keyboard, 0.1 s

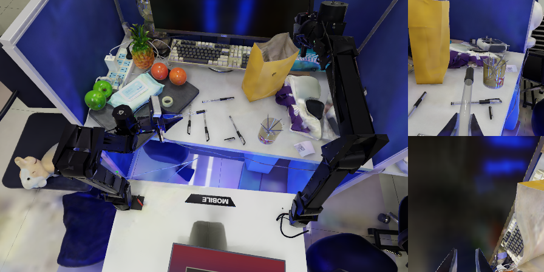R 301 503 686, -10 37 92, 11 93 -36, 15. L -80 716 462, 97 0 25, 25 -2 -97, 8. Camera 894, 1 88 47, 100 -1 0

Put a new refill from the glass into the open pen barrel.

R> a2 f4 s13 k3 e1 j1 L> x8
